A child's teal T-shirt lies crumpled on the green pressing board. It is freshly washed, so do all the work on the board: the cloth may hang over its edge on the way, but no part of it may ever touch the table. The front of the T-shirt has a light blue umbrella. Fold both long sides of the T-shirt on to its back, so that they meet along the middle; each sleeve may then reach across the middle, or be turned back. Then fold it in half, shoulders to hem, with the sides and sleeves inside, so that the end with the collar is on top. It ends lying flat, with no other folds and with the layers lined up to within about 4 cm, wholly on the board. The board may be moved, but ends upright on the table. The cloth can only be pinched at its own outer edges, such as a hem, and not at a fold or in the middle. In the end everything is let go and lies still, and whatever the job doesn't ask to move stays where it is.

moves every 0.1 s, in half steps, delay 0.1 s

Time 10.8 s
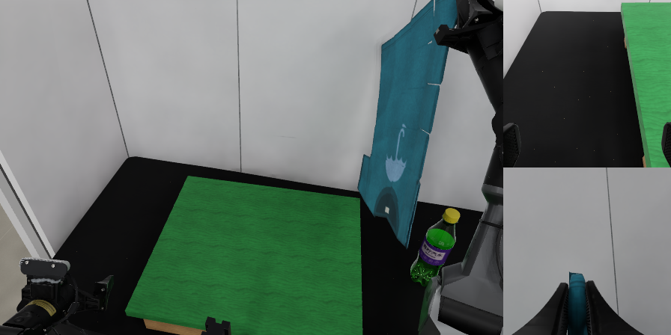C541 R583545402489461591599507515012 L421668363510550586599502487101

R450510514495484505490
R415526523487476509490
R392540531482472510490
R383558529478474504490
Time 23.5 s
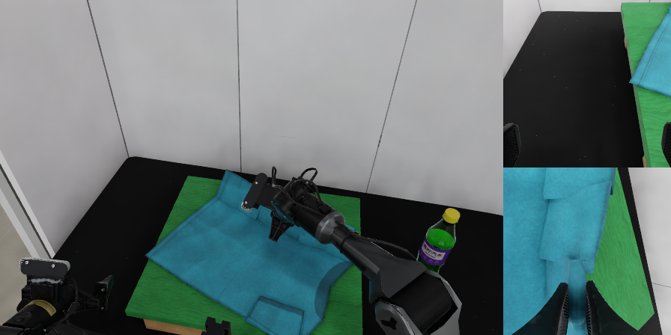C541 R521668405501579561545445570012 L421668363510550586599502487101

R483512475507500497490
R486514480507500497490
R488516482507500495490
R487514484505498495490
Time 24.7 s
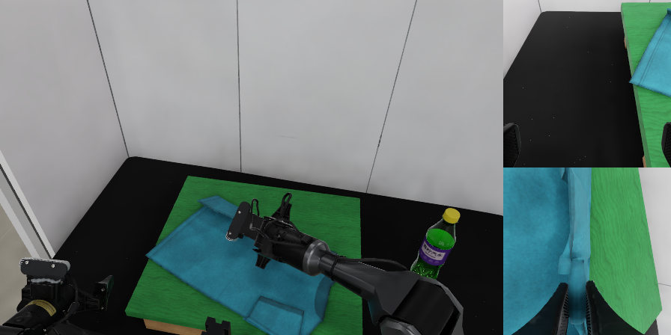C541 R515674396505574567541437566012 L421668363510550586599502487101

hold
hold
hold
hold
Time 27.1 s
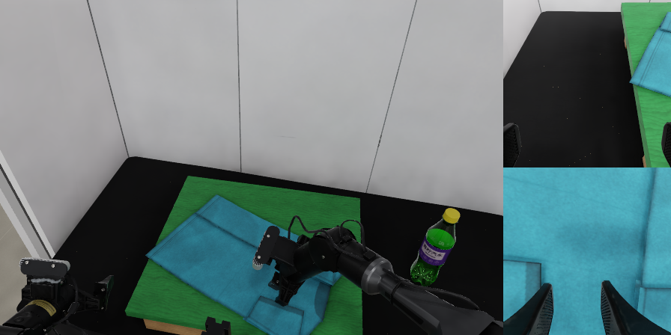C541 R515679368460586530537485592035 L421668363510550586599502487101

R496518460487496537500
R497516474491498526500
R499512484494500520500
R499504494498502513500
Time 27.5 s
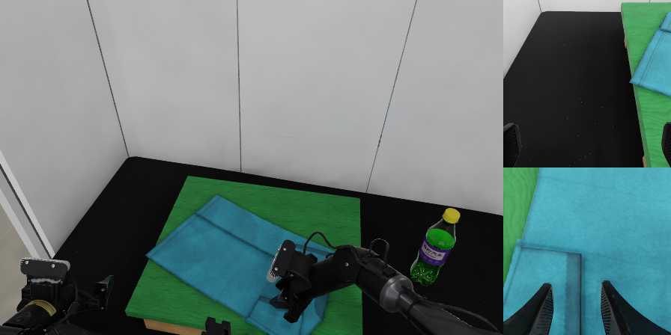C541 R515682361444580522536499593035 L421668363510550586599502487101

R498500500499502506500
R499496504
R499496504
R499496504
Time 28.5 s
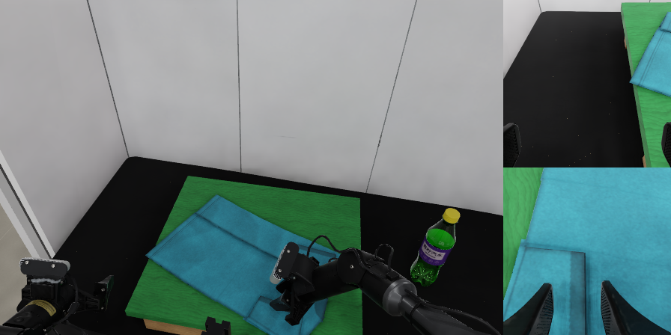C541 R515683360441578522537501593035 L421668363510550586599502487101

R500508502
R502518502500504500500
R502524500
R504530497
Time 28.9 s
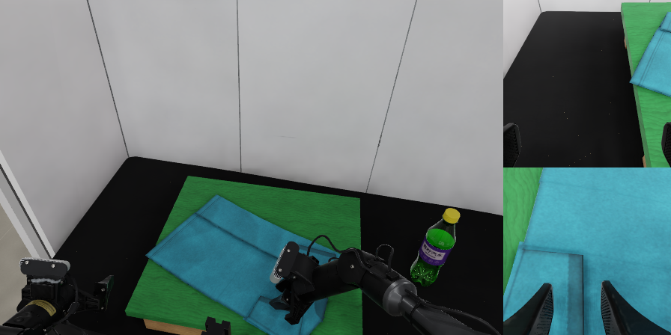C541 R515683361441577524538501593035 L421668363510550586599502487101

R501524496498500498494
R501518496498498498494
R501512496
R501512496
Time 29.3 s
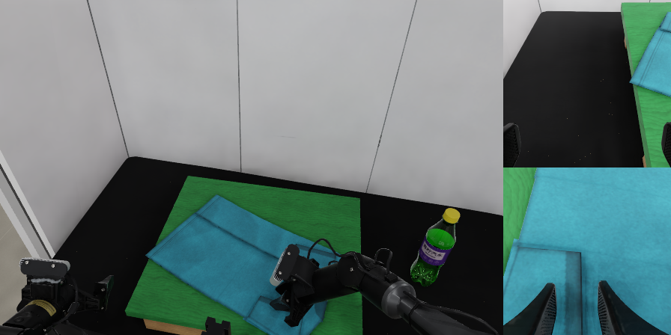C541 R515685361441577524538500593030 L421668363510550586599502487101

R501512496
R501512496
R501510496498502498470
R501506496498502500470
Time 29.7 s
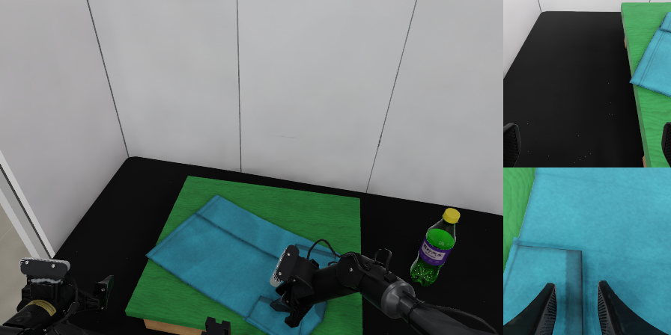C541 R516686361441577524538501593023 L421668363510550586599502487101

R500504498500500500485
R500500498500500500490
R500500500500500500490
R500500500500500500490
R492470491485504499490
R484444483469506498490
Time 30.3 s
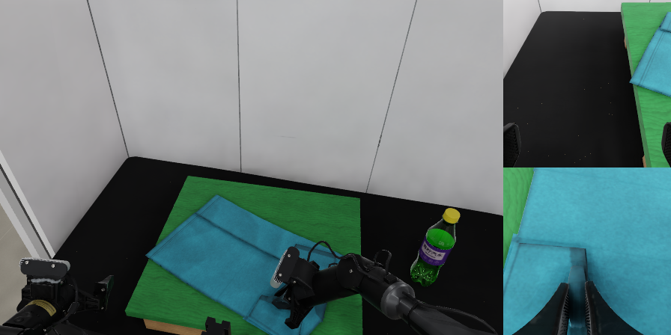C541 R516686361441577524539501592011 L421668363510550586599502487101

R483412477462512495490
R486402472462512491490
R499394486479512486490
R510390498495510483490
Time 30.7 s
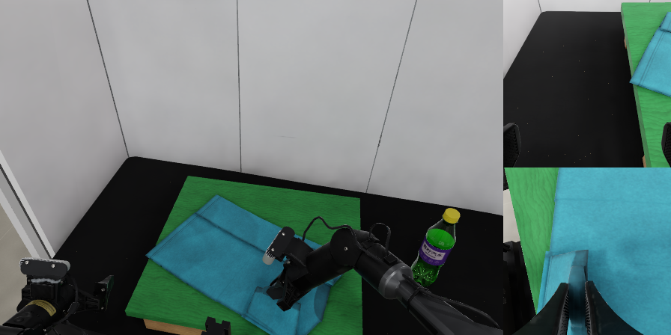C541 R512670358445582513546517587011 L421668363510550586599502487101

R528398529517506480490
R541406553531504480490
R552444567531498480490
R559474572525496481490
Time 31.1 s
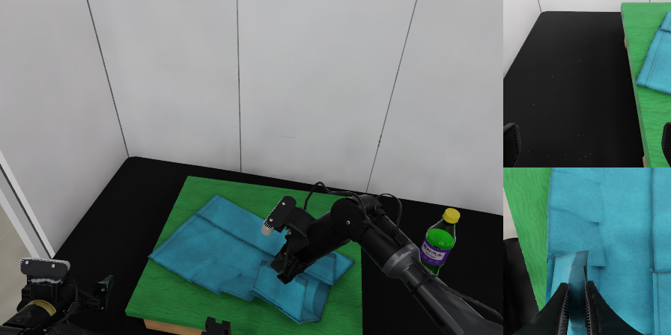C541 R515655363451584523549504587011 L421668363510550586599502487101

R560496570519492482490
R556510569512492488490
R552520567507490493490
R548524566504492497490
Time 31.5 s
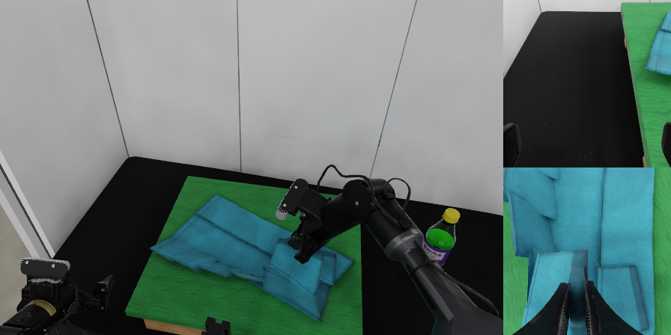C541 R525655375457586529546493588011 L421668363510550586599502487101

R541532561501492504490
R538540558497492507490
R535544556498494509490
R532556549494494511490
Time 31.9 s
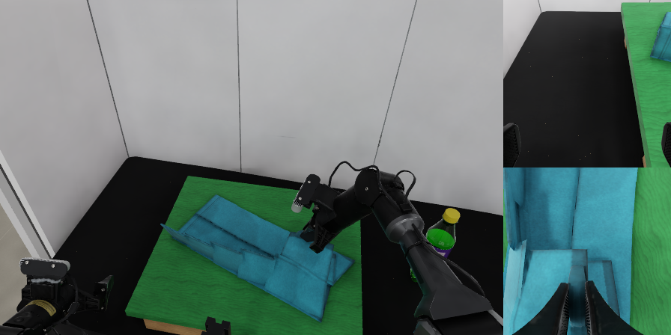C541 R532662385455586526543495590011 L421668363510550586599502487101

R528560541492496514490
R523558532491496514490
R514538522494496511490
R509532517494498511490
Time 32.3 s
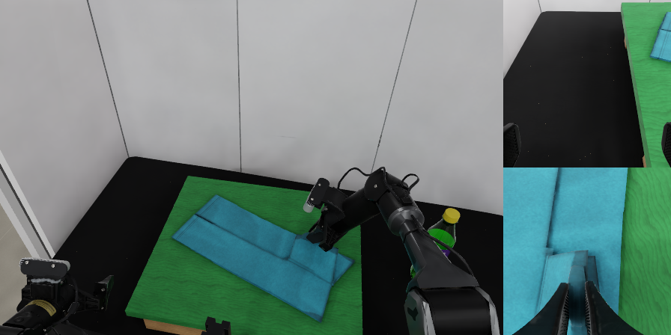C541 R536673392448583519541504591011 L421668363510550586599502487101

R508530511494498511490
R508530509494498509490
R507526507495498507490
R505520505497500507490
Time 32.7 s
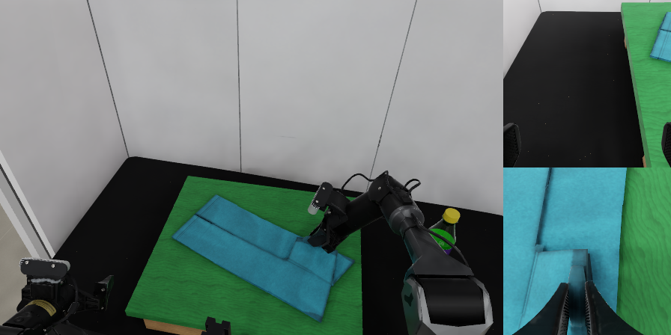C541 R537678393444581516540510591011 L421668363510550586599502487101

R505518505497500507490
R505516505497500507490
R505516505497498505490
R505516503497498505490
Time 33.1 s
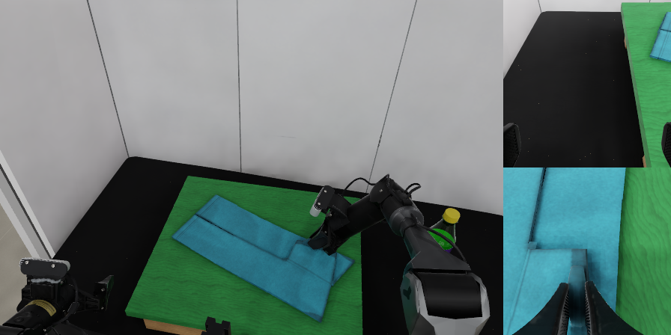C541 R537681394441580515539512591011 L421668363510550586599502487101

R504512501
R504506499
hold
hold
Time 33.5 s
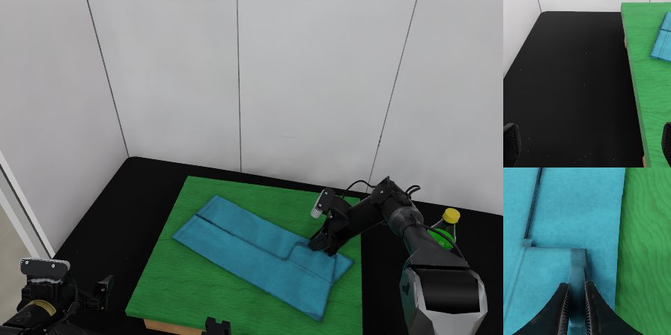C541 R537683394440579513539514591011 L421668363510550586599502487101

hold
hold
hold
hold
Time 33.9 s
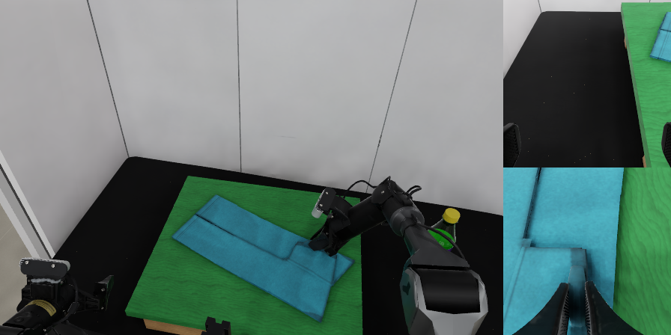C541 R538683394440579514539514591011 L421668363510550586599502487101

hold
R500500500500500500526 L514500508491508498460
R500500500500500500526 L525500515483516495460
R500472500500502500518 L554498528470530492460
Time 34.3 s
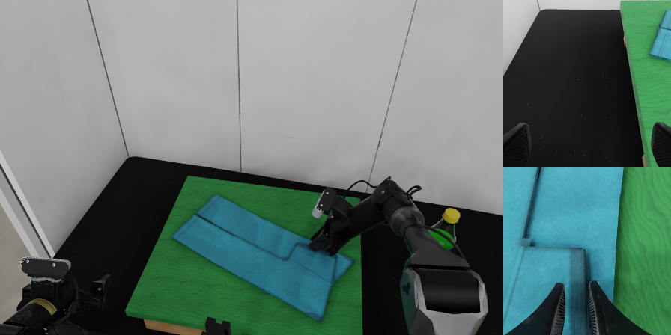C541 R538683394440579514539514591025 L422668363512553584599502485076

R500444500502502500500 L576492536461538489470
R517442491499514496500 L604492541457542490483
R534450477495522493500 L620490542456542492495
R562460461489540486500 L636494539461542499500
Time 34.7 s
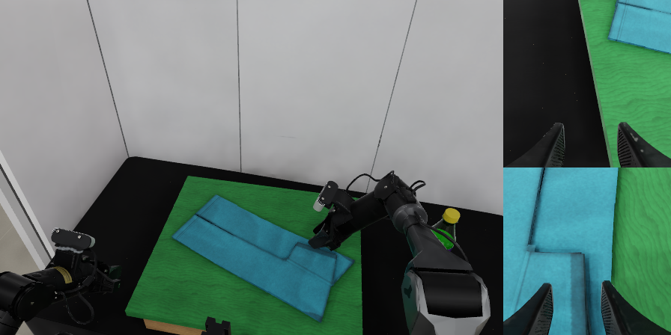C541 R539677395441579517543513589035 L434669369530570565593493465037

R579464448484552483500 L647496534466538505500
R588468440484560483500 L647500532477530509500
R588468438486564482500 L647502530484526511500
R586472438489566484500 L649506524490522510500
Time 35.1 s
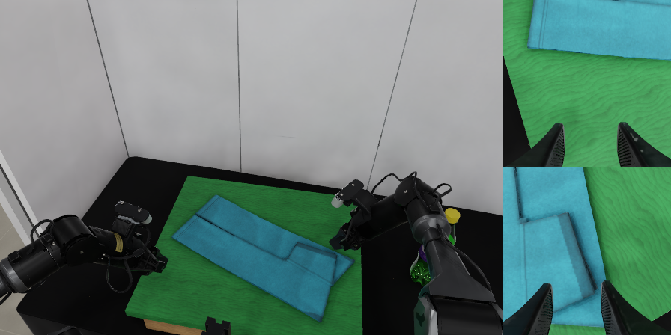C541 R551671388454585527567514572035 L458669374539583541583487446037

R586472440491566485500 L651508520496520509500
R587472442495568487500 L652510515502518508500
R585472443497568486500 L651512513505516507500
R581472444502568487500 L651510511511512502500
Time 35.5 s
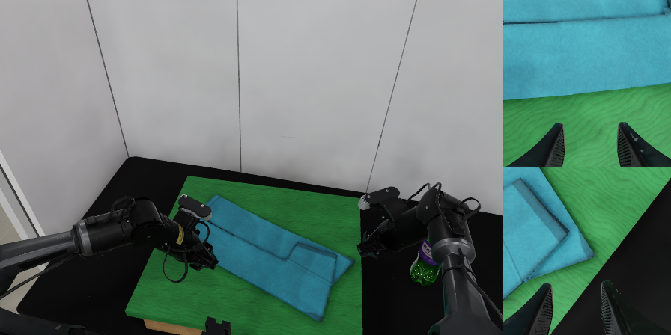C541 R565666379472589537590510542035 L483672377537587532577491437037

R581472444504568489500 L651510509512510500500
R581472445508568490500 L653508509515508495500
R581470447512570489500 L653506509517508493500
R579470448514568489500 L652506507518506490500
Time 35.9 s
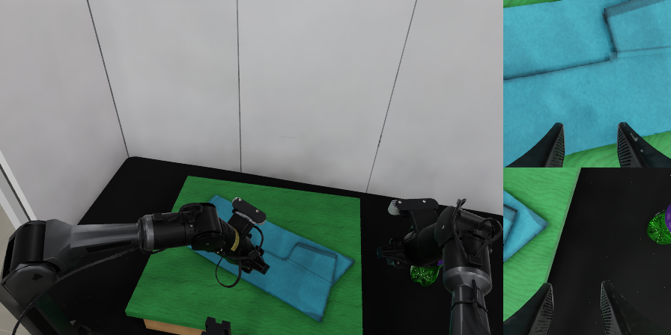C541 R578662369493589545600505506035 L507675378537586535573496431037

R577468446516568489500 L652508507520506490500
R568470452516560489500 L654514505522504486500
R559472458517554491500 L653518501521504484500
R545478469515540491500 L635518500519504484500
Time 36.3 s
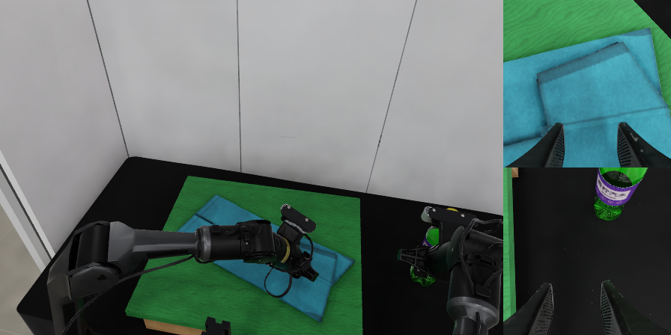C541 R589658361514586550596501472035 L533679379542580542570500429037

R534482477511528494500 L616514500517502484500
R522486488507516495500 L584508502514502487500
R513488493505508495500 L559502501510500490500
R507490497505506495500 L533496500507500493500
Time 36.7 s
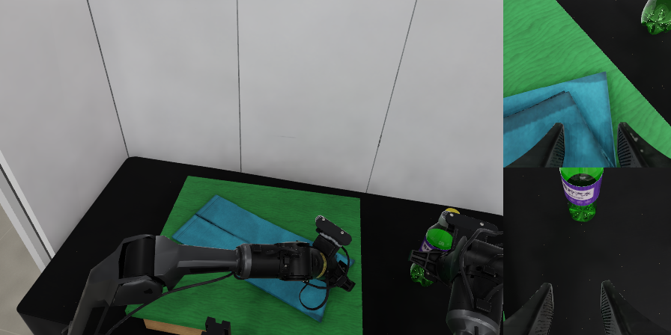C541 R593657358522583551591501458035 L550683380548573548569502428037

R508490498505504495500 L518490499503500493500
R508492498503504495500 L510490498
R506492499 L510490498
R504492499 L508490498
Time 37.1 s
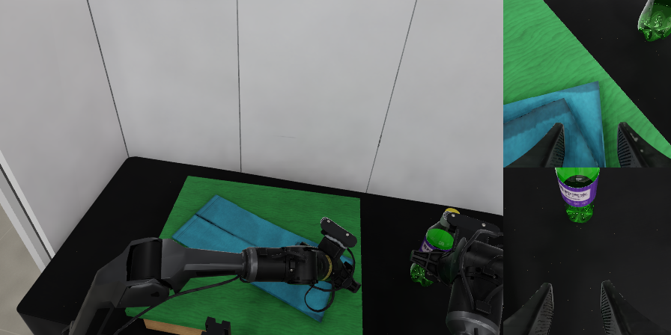C541 R594656357524583551590501456035 L552684380549572550570502428037

R502494500 L508492498
R500496502 L506494499
L504496499
hold
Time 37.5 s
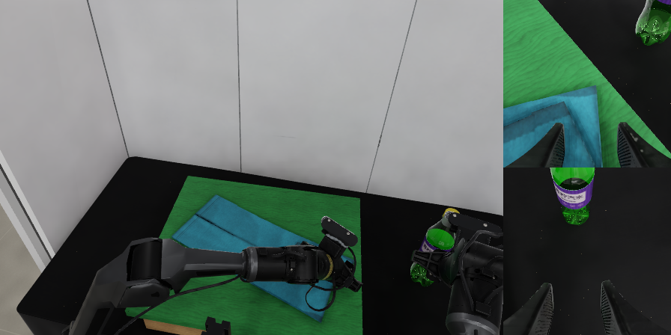C541 R594656357525582551590500456035 L553683380550571550570501428037

hold
hold
hold
hold
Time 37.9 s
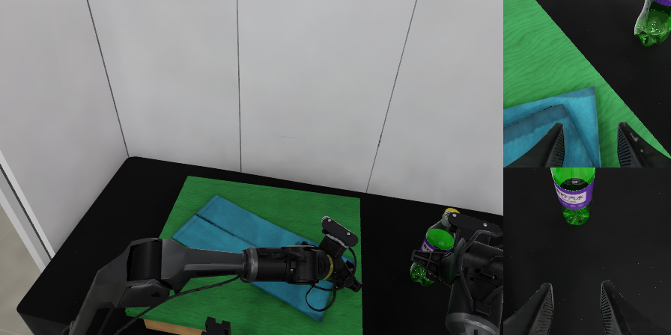C541 R594656357525582551590500456035 L553683380550571550569501428037

hold
hold
L515504515500496500486
L531508533500490500486
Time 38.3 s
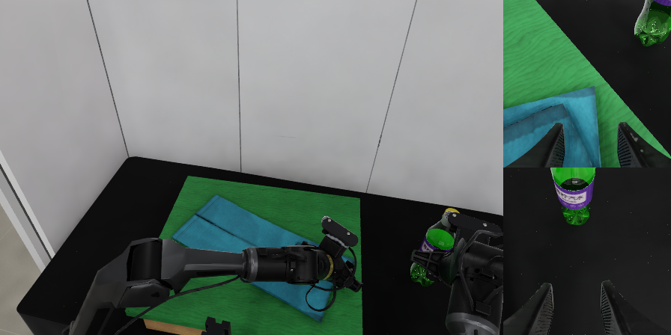C541 R594656357525582551590500456035 L554683380550571550569501428033

L522524530500492502494
L502542522499492506500
L492542512499496506500
L491534508
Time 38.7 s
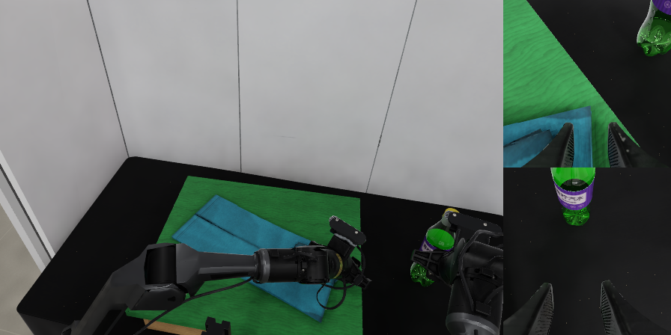C541 R594656357525582551590500456035 L558686383549570552572501430023

L493524505498498502493
L493516505498498502493
L491514506
L493512505
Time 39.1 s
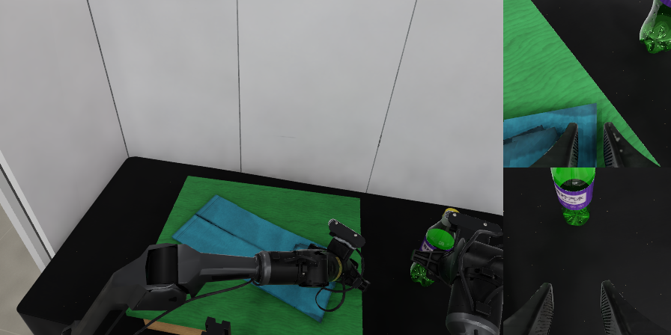C541 R594656357525582551590500456035 L558687383549570552572501430017

L493512505
L493512505
L493512505501498504483
L493510505501498504483
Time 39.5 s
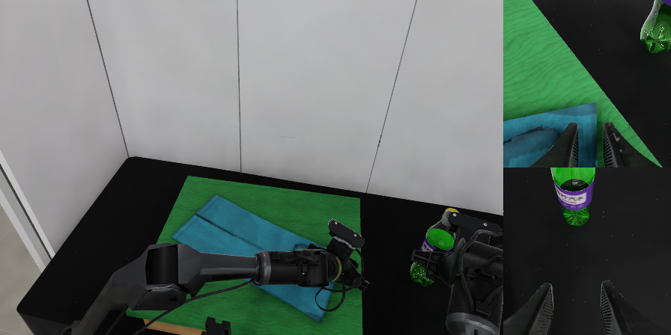C541 R594656357525582551590500456035 L558688383549570552572501431015

L494510503498500502489
L494508503500500502489
L496508501500500502489
L492478502492500489490
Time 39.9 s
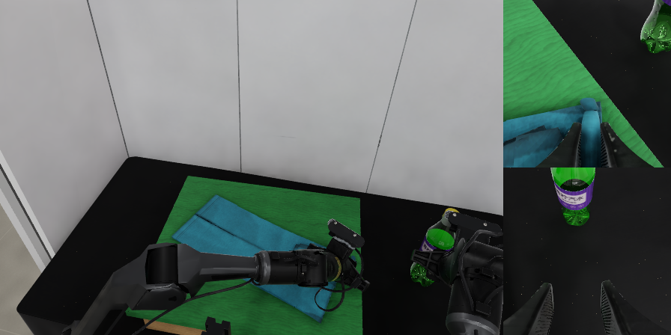C541 R594656357525582551590500456035 L558688383549570552572501430012

L489450504483500475490
L485424507476498462490
L486396511473496454490
L484372513476498448490
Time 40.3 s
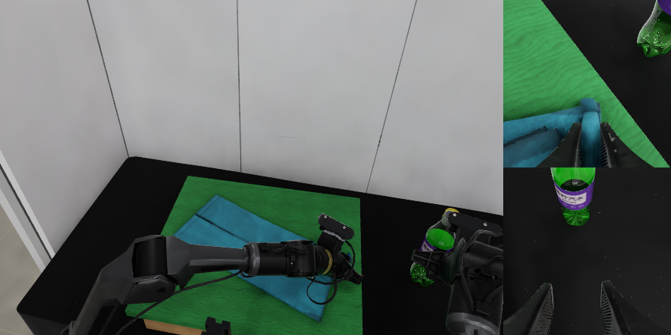C541 R594656357525582551590500456035 L555684385555569546572488432012

L479358516477498445490
L469354518480498449490
L462350524483498452490
L451354530485496456490
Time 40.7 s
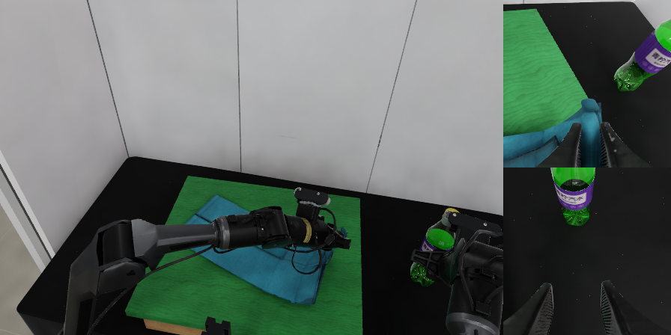C541 R594656357525582551590500456035 L550667389569560540569462438012

L443356533490496457490
L432366540492496461490
L425372545493496465490
L427390543496496470490
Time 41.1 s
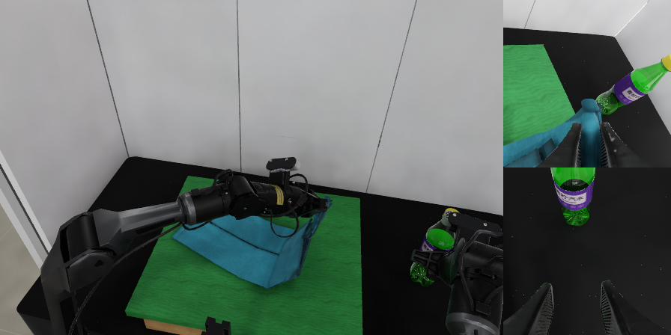C541 R594656357525582551590500456035 L539649396578550538563445445012

L430408540499496476490
L434426535499496482490
L433442533499496486490
L430450536502496487490
